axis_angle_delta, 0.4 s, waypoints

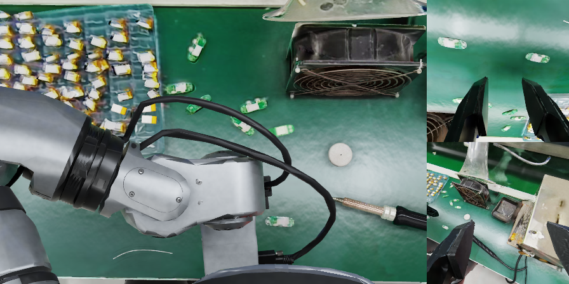R 165 -277 265, 72 34 -61, 39 -92 -5, 80. L 158 34 35, 5 1 -100, -12 99 0, 37. Camera 109 39 753, 14 1 -99, 3 -100 0

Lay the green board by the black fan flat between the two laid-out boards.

left position: 6.7 -6.3 -0.4; rotation: 0.12 -0.39 0.91 16.9; gripper: 3.6
